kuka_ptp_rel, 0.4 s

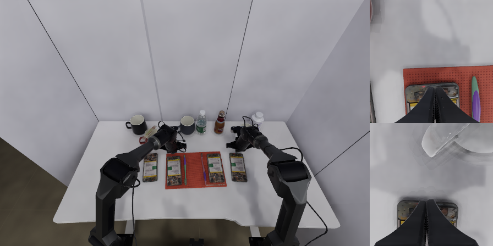R joints 7 113 -81 -3 48 8, 434 -248 42, 22 0 -98, 1 -100 0, 0. L joints -31 118 -94 7 58 -37, 409 95 61, 22 -2 -98, 2 -100 2, 0. Camera -87 7 853, 66 3 -75, 2 -100 -2

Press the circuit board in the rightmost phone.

R: PTP_REL {A1 -0.17, A2 2.02, A3 0.90, A4 0.62, A5 0.47, A6 -0.46}
L: PTP_REL {A1 2.51, A2 -6.91, A3 6.73, A4 -1.36, A5 -8.22, A6 10.36}
L: GRIP(13.4)
